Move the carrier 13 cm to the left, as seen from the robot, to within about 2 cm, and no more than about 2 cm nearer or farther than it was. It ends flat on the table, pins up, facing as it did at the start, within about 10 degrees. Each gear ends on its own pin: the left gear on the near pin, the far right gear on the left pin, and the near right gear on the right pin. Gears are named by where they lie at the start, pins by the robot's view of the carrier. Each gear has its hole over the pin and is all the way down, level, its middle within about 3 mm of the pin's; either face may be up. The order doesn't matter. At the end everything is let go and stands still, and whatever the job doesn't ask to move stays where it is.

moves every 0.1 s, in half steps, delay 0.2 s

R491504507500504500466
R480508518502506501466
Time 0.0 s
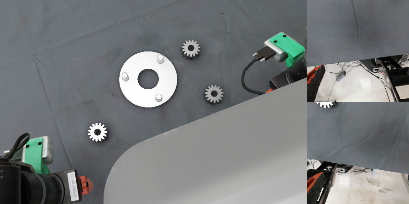C578 R562653283501599487586506550098 L456651238506600492597496522099

R457520537504516500479
R437530550504524500500
R413542567507530498500
R400550574507532498500
R390554577505534498500
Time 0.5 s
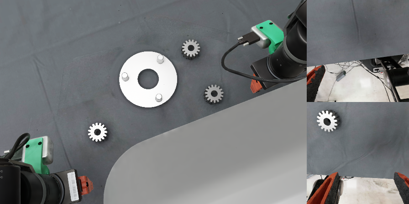C578 R553657291500599489593504537065 L456651238506600492597496522099

R388554576505534498500
R391552573506532500500
R396552566506530500500
R418544549504524500500
R437538535503516499500
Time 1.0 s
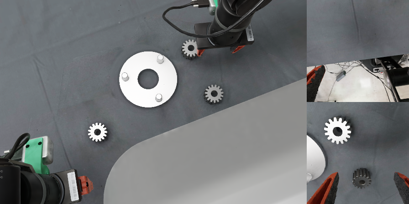C578 R529670312500600494600500505065 L456651238506600492597496522099

R461526517502508501500
R479516509
R491506501
R496500505
R496496505
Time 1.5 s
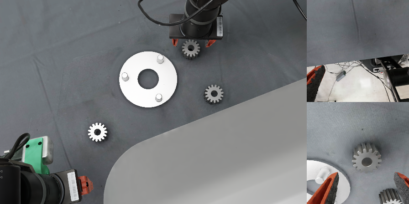C578 R519677318501600496600499495065 L456651238506600492597496522099

R496496505
R496496505
R496496505
R498496506
R498496506
R499498504
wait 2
R499498504
hold
R501504503502498501500
R504508501503494499500
R507522503504488500500
R510536502504486500500
R510544496501492498500
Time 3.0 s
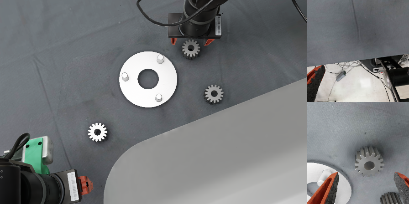C578 R519678319500600498600500497065 L456651238506600492597496522099

R509544495
R504534495
R502524494
R500512494
R501506496
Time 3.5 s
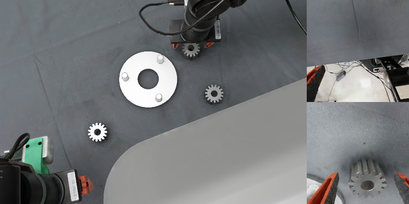C578 R520686320500600500600500502065 L456651238506600492597496522099

R501502496
hold
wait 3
R501502498500498500460
R500502500500500500460
R500500500500500500460
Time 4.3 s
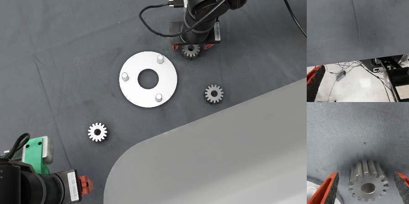C578 R520687319501600500600499502058 L456651238506600492597496522099

R500500500500500500460
R501500498500500500460
R501500498500500500460
hold
hold
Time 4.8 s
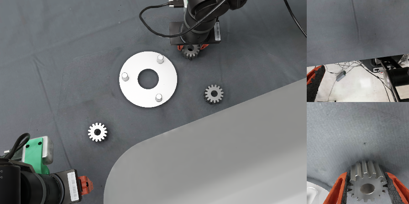C578 R520688319501600500600499503043 L456651238506600492597496522099

R500488500
R500476500
R489448496
R478424496
R447426494
R419440483505498504490
R387466459
R367480450
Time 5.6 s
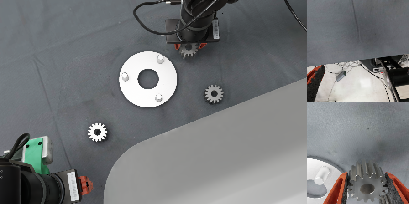C578 R516678316502600499600498501043 L456651238506600492597496522099

R365488444
R368486441
R396488452
R422490465
R456498480
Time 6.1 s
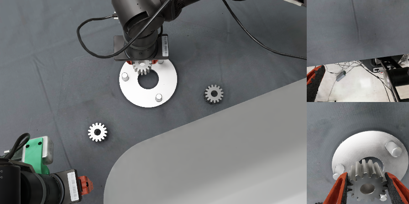C578 R489676306500600499600500502043 L456651238506600492597496522099

R480504492
R493508497
R497506501
hold
R497496501
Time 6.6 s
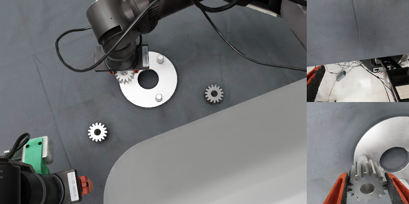C578 R482678302500600498600500503043 L456651238506600492597496522099

R497496503
R497496503
R497496503
R497496501
R497496501
R497496501
R499496502
R499496502
R499496504
R499496504
R499496504
R499496502
R499496502
R499496502
R499496504
R499496504
R499496502
R499496502
R499496504
R499496504
R499496504
R499496502
R499496502
R499498504
R498500506
R498500506
R497502503
hold
R498504499
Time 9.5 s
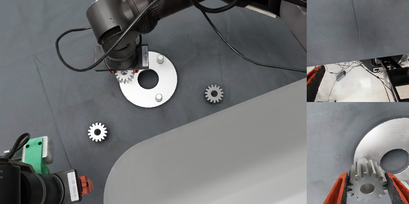C578 R482678302500600499600500502043 L456651238506600492597496522099

hold
hold
hold
hold
R500502500
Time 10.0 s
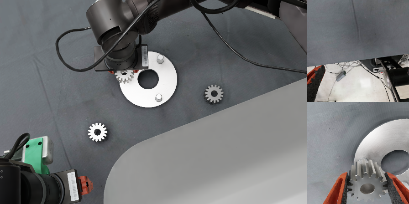C578 R482679302500600499600500502043 L456651238506600492597496522099

R499506502
R500510500
R500512500
R501516498
R500522500
R500524500
R501524498
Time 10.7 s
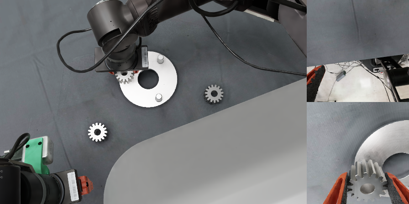C578 R481681303500600499600500503043 L456651238506600492597496522099

R501520498
R499516497
R499508497
hold
hold
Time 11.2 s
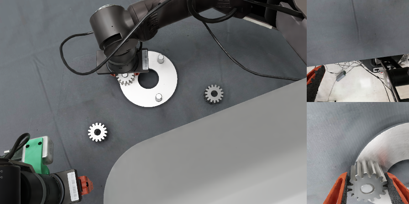C578 R482686303501600499600499503043 L456651238506600492597496522099

hold
R499502497500500500522
R498502499500500500522
R500502500500500500519
hold
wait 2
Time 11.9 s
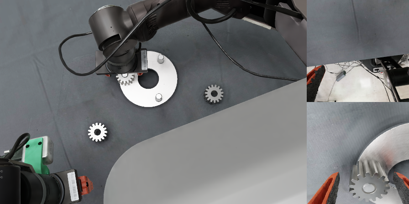C578 R481686303500600500600500503063 L456651238506600492597496522099

hold
R502486501
R502474501
R503452499
R506436502
R529450503500500500500
R551470501500498500500
R594490492498498499500
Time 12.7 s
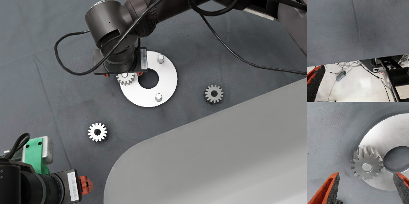C578 R481678301500600499600500504063 L456651238506600492597496522099

R620498485496498499500
R644504484495498496500
R654506481493498495500
R650508480493498497500
R645508482495500496500
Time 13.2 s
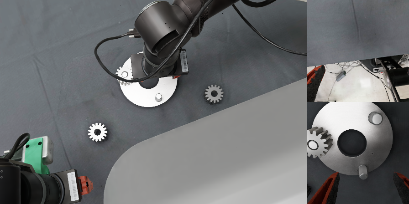C578 R504674296499600497599501510063 L456651238506600492597496522099

R619512487497502497500
R595516488497502497500
R556516494
R530512495
R513506499
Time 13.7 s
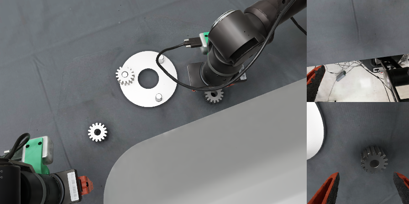C578 R529675292500600494599501512063 L456651238506600492597496522099

R507504498
R503502497
R503502499
R504502500
R504502500
R503502499
hold
hold
R503500499
R503500499
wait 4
R503506497
R503512497
R503528497
R503540497
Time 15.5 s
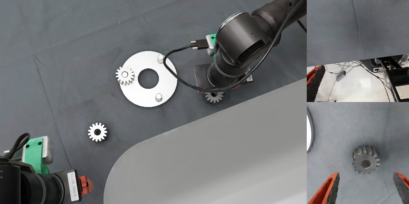C578 R532677291501600493599500511063 L456651238506600492597496522099

R506546496
R504546495
R503536497
R501524496
R499512497
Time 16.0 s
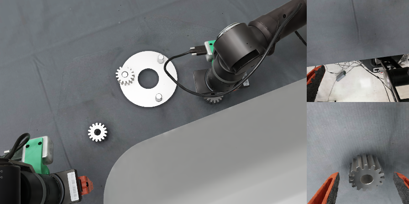C578 R533684291501600494599500512063 L456651238506600492597496522099

R498506499
R498502499
hold
hold
R499500502499500502460
R497500501499500502460
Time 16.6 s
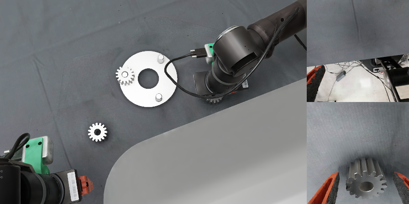C578 R533687291502600493599499512063 L456651238506600492597496522099

R500500500500500500460
R500500500500500500460
R500500500500500500460
R499500502500500500460
hold
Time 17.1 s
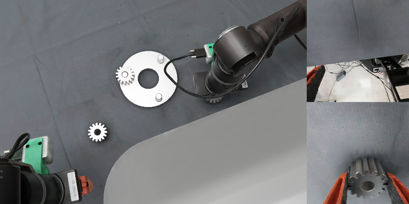C578 R533687291501600493599500512043 L456651238506600492597496522099

hold
R502486501
R499472502
R487444510
R473420526
R436430554
R406450570506498502490
R381472584
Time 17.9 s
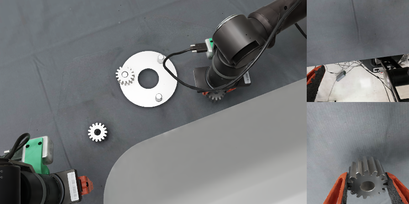C578 R532679292503599490599498511043 L456651238506600492597496522099

R371482582
R387488567
R408488547
R444496523
R465504512
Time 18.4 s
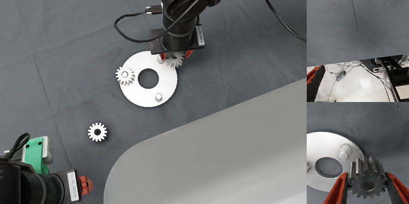C578 R508676310503600492599498511043 L456651238506600492597496522099

R484506502
R494508500
R496504499
R496500500
R496496500
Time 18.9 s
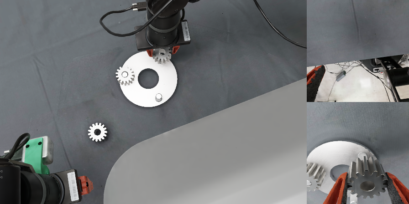C578 R503677312502600492599499511043 L456651238506600492597496522099

R496496500
R496496500
R495496502
R495496502
R496496500
R496496500
R496496500
R496496500
R495496502
R497496503
R497496501
R497496501
R499496504
R499496504
R499496504
R499496504
R499496504
R497496501
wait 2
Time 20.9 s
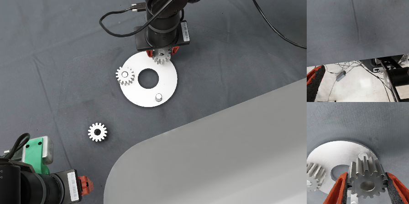C578 R502677312502600492599499511043 L456651238506600492597496522099

hold
R500500500
R501500498
R501502498
R500506500
R501508498
R501510496
R501510496
R501508496
R501506496
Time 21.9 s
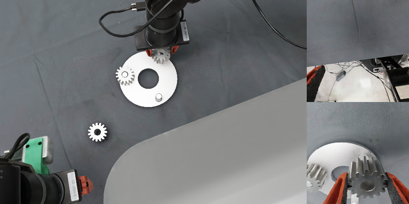C578 R502678313502600492599499512043 L456651238506600492597496522099

R501504496
R501504496
R501504496
R501502498
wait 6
R501502498
hold
R501504498
R501506498
R500510500
R500512500
R500516500
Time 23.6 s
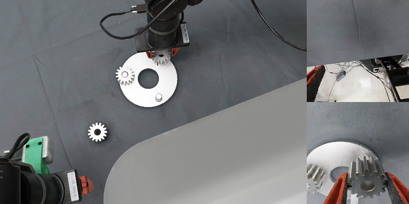C578 R502679312502600492599499512043 L456651238506600492597496522099

R501522498
R501524498
R501524496
R501520498
R501516498
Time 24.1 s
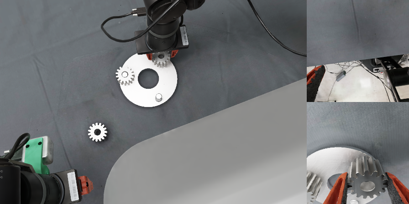C578 R502683312502600492599499512043 L456651238506600492597496522099

R501508498
R501504498
hold
hold
R500502500499500502522 L505506515500496500465
R500502500499500502522 L508514529499494502465
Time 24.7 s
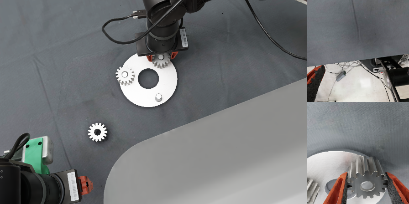C578 R503685312502600492599499512043 L456651238506600492597496522099

R500486500500500500519 L520532564501486503478
R502472501 L530544592500480504495
R516444502 L539558612500478504500
R528418505 L543564620500476504500
R567414509 L537570592499482504500
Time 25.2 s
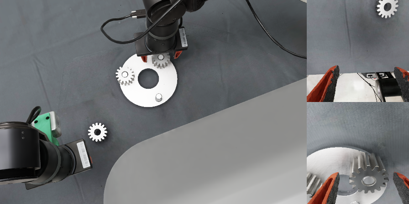C578 R502683311501600491599500513063 L460657252505600494594498534065

R597422515 L528568565499488502500
R634452514 L516562530497494501500
R653476516503506499500 L506554511
R650492512501508498500 L502538501
R638500510501508498500 L501526498
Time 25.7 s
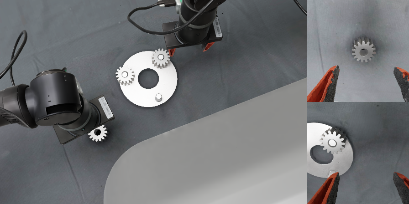C578 R516667310500600492599501515063 L465672269503600495589499546065

R598502507501506498500 L499512502
R569504504 L502506501
R534502501
R516502498
R507502498
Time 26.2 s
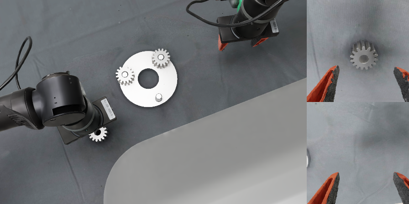C578 R542666312501600493599500512063 L466677269503600494589500546065

R505502498
R505502498
R505502498
R503502499
hold
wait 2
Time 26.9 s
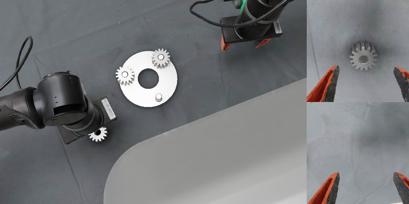C578 R544666312501600493599500512063 L466677269503600494589500545065

L499506497
L499510497
L500524496
L500536496
L500542496
L499542497
L500530500
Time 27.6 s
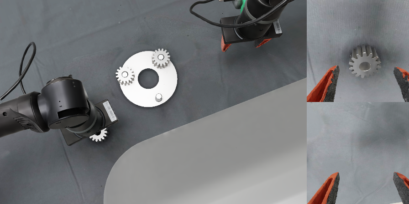C578 R544666312501600493599500512063 L466683269503600494589500545065

L503518499
L502506501
hold
hold
hold
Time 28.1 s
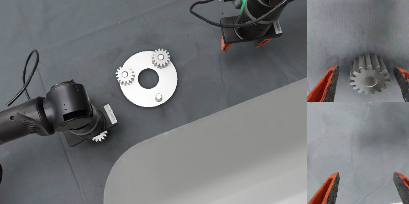C578 R544666312501600493599500512063 L465688269502600494589501545065

L502500501501500498460
L502500501501500498460
L500500500502500501460
L500500500500500500460
L500500500500500500460
L500500500500500500460
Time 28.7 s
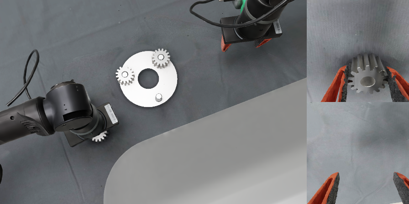C578 R544666312501600493599500512063 L466688269503600494589500545043

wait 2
L500488500
L500476500
L509450506
L515426517
L541434533
L565454543
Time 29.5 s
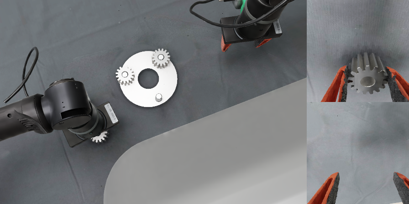C578 R544666312501600493599500512063 L467683269503600493589500546043

L596476555
L610486569
L614492571
L610492565
L583492550
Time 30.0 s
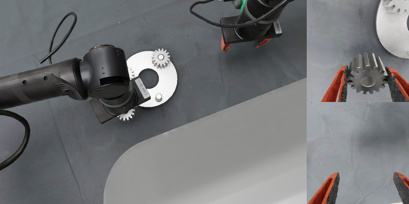C578 R544666312501600493599500512063 L482676279503600494589500546043

L561492537
L533500520
L513506511
L503508503
L502508501
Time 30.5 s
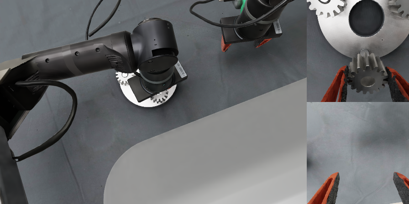C578 R544666312501600493599500512063 L500677290503600494589500545043

L500502500
hold
L499496502
L499496502
L499496502
